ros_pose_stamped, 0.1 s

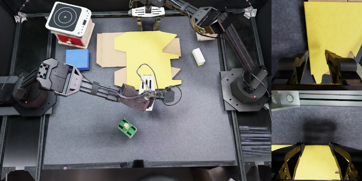R 338 -55 13, -22 -1 -97, 3 -100 0, 54. L 28 -45 31, 55 -14 -83, 83 -1 55, 37. Camera -285 9 1010, 29 0 -96, -2 -100 -1
right_pose: {position: {x: 0.3376, y: -0.0549, z: 0.0125}, orientation: {x: 0.994, y: 0.013, z: -0.112, w: 0.003}}
right_gripper: {position: 0.0540}
left_pose: {position: {x: 0.0282, y: -0.0448, z: 0.0314}, orientation: {x: 0.693, y: 0.658, z: 0.157, w: 0.250}}
left_gripper: {position: 0.0369}

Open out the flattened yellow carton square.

right_pose: {position: {x: 0.3320, y: -0.0560, z: 0.0093}, orientation: {x: 0.993, y: 0.014, z: -0.118, w: 0.010}}
left_pose: {position: {x: 0.0471, y: -0.0443, z: 0.0548}, orientation: {x: 0.690, y: 0.674, z: 0.130, w: 0.231}}
left_gripper: {position: 0.0372}
